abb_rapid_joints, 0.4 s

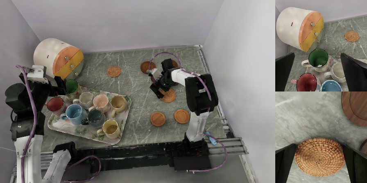R joints 11 110 68 -30 -15 -38, 370 -215 17, 25 30 -92, 77 -63 0, 92. L joints 8 41 53 -21 13 11, 282 315 342, 99 -8 -14, -10 -98 -14, 92. Camera -140 -40 909, 50 -2 -87, -7 -100 -2
T_ROB_R: MoveAbsJ [10.7,110.2,67.8,-30.1,-14.6,-38.4], vmax, fine, tool0;
T_ROB_R: g_MoveTo 92.0;
T_ROB_L: MoveAbsJ [8.4,41.0,52.9,-20.6,13.0,10.8], vmax, fine, tool0;
T_ROB_L: g_MoveTo 91.8;

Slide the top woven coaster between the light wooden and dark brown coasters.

T_ROB_R: MoveAbsJ [3.7,107.6,62.8,-35.9,-13.5,-47.1], vmax, fine, tool0;
T_ROB_R: g_MoveTo 92.4;
